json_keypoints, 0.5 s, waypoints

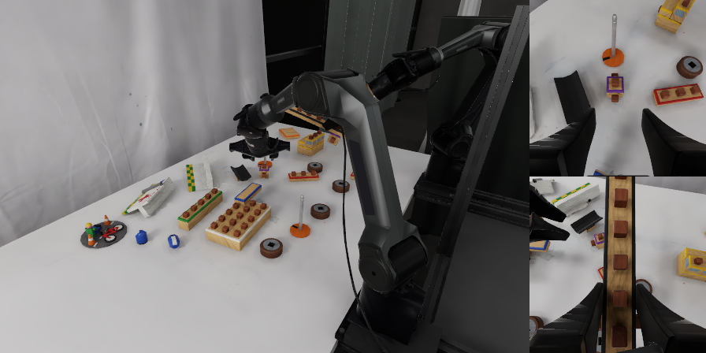R 304 -137 196, 72 14 -68, 18 -98 0, 31. L 441 10 110, 31 -64 -71, -87 -49 6, 49. Camera -47 715 497, 50 -73 -47, -83 -56 0
{"right": {"points": [217.2, -153.2, 276.7, 299.5, -111.6, 195.6, 308.8, -162.1, 195.4]}, "left": {"points": [404.4, 86.0, 195.1, 411.3, -6.9, 112.1, 471.1, 26.4, 108.1]}}

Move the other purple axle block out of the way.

{"right": {"points": [205.8, -172.1, 289.7, 300.0, -150.8, 217.7, 302.0, -170.6, 217.3]}, "left": {"points": [421.3, 44.1, 176.0, 435.7, -47.3, 92.1, 495.1, -11.5, 92.1]}}
